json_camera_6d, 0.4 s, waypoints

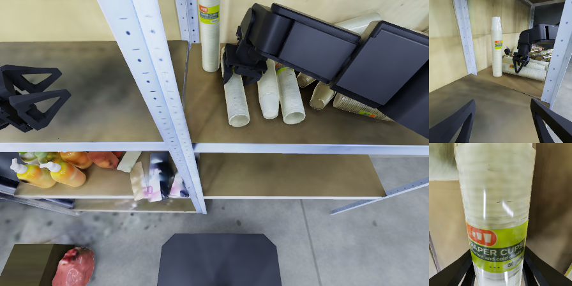R 53 -168 533, -28 43 86, 96 8 27, 48. L -301 -114 367, 82 -50 27, 57 72 -40, 67. Base. Camera 406, 0 -49 -87
{"right": {"position": [0.053, -0.168, 0.533], "rotation": [-0.053, -0.899, 0.435, 0.959, 0.077, 0.274], "gripper": 0.048}, "left": {"position": [-0.301, -0.114, 0.367], "rotation": [-0.005, -0.488, -0.873, 0.570, 0.716, -0.403], "gripper": 0.067}, "base": [0.000, 0.000, 0.000]}

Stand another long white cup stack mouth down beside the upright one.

{"right": {"position": [0.052, -0.172, 0.524], "rotation": [-0.039, -0.908, 0.417, 0.961, 0.080, 0.264], "gripper": 0.037}, "left": {"position": [-0.301, -0.114, 0.367], "rotation": [-0.006, -0.489, -0.872, 0.570, 0.715, -0.405], "gripper": 0.068}, "base": [0.000, 0.000, 0.000]}
